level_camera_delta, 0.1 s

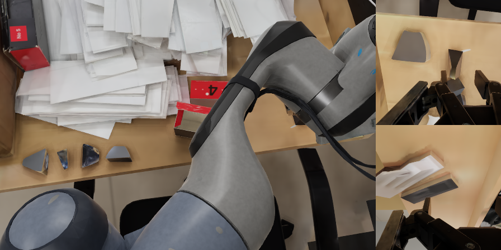R 445 458 410, -6 86 50, -99 2 -15, 87. L 207 807 302, -10 99 9, -97 -7 -24, 43. Camera 861, -4 95 31, 100 5 0

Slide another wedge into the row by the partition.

R500500500500500500501 L501517505501500500499
